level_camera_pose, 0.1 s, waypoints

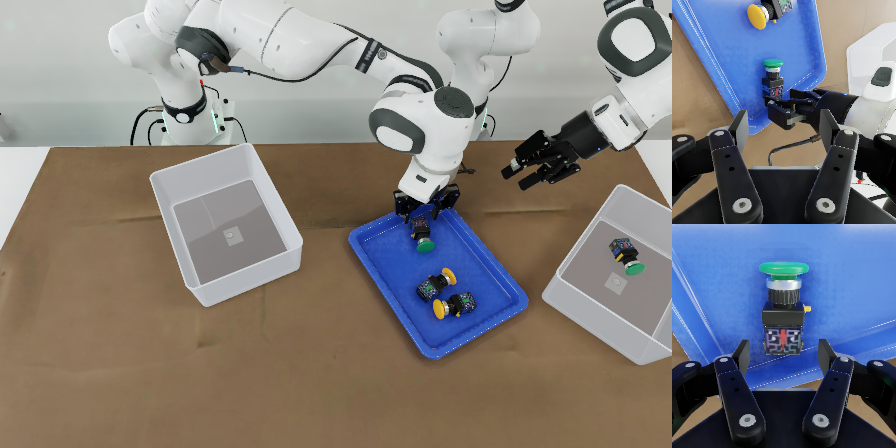R 207 829 596, 2 100 3, -99 2 -14, 64. L 354 648 558, -63 77 -7, -76 -64 -9, 61. Camera 874, 2 82 57, 100 -2 0
R552707399502600503401502486064 L589662390437577493424436491061

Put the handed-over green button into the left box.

R552712397501600499401501489064 L588662390436576493424436491062
